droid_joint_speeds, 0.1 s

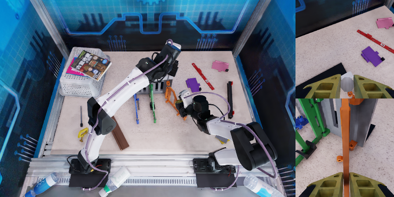R joints 20 78 21 27 -13 -8, 315 -147 96, 71 50 -50, 58 -81 0, 6. L joints -49 121 131 -49 -19 -14, 412 -91 307, 71 -34 -62, -44 -90 -2, 13. Camera -151 12 970, 49 1 -87, 0 -100 -1

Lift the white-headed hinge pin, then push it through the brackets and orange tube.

[-0.03, -0.01, -0.02, 0.01, -0.03, -0.01, 1.00, 0.00, 0.00, 0.00, 0.00, 0.00, 0.00, 1.00]
